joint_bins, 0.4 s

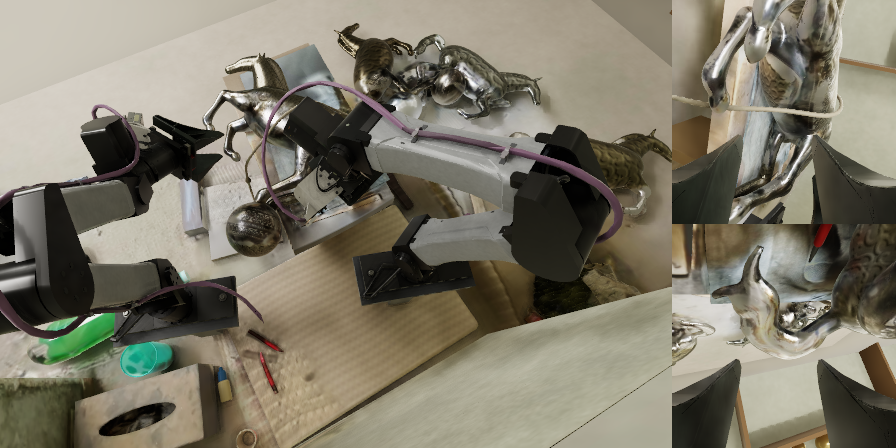R joints 44 65 40 -53 23 -83, 211 -161 342, 42 -13 -90, 76 58 28, 57. L joints 5 74 17 24 39 -64, 291 125 330, 71 -56 -42, 29 -32 90, 51. Camera -165 -44 946, 37 -6 -93, -16 -99 0

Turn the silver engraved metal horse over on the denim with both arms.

143 128 121 129 133 127 169 123 142 117 162 126 113 149
